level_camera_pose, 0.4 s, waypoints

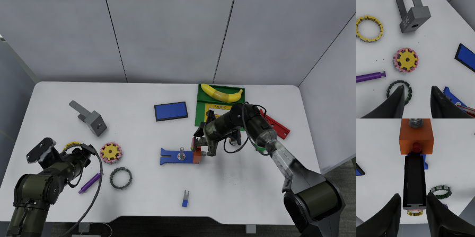R 79 777 323, -50 87 2, -3 1 -100, 25. L -254 689 232, 4 82 58, 75 -41 52, 27. Camera 952, 2 89 46, 100 -2 0
R520694331450587502497501400025 L436672308504582558575459552027

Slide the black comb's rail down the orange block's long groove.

R519696330450586501498500400000 L436672308504581558574459553028
